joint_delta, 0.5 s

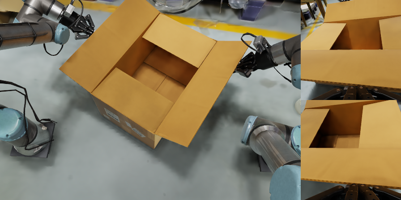R joints 76 -127 137 -96 -53 101, 278 -304 318, 9 60 -79, 91 -38 -18, 0. L joints 68 -78 121 -146 -143 -96, 442 281 284, -16 -79 -59, -94 31 -15, 0. Camera -255 -1 1157, 41 2 -91, 6 -100 0

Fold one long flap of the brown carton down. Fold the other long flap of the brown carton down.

R687643372342493735500 L371379454562589353499
